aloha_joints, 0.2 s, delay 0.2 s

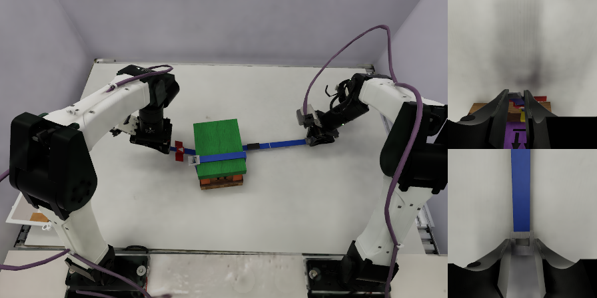R joints -5 127 95 -67 -32 -106, 395 -274 26, -9 56 -83, 99 16 0, 28. L joints -21 115 92 -78 -11 -111, 330 190 81, -10 24 -97, 100 2 -9, 16. Camera 9 3 706, 45 1 -89, 2 -100 -1
[-0.367, 2.000, 1.603, -1.360, -0.191, -1.938, 0.18, -0.084, 2.218, 1.655, -1.164, -0.566, -1.852, 0.30]

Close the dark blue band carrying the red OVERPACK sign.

[-0.395, 2.001, 1.643, -1.416, -0.206, -1.976, 0.00, -0.084, 2.218, 1.655, -1.163, -0.566, -1.853, 0.24]
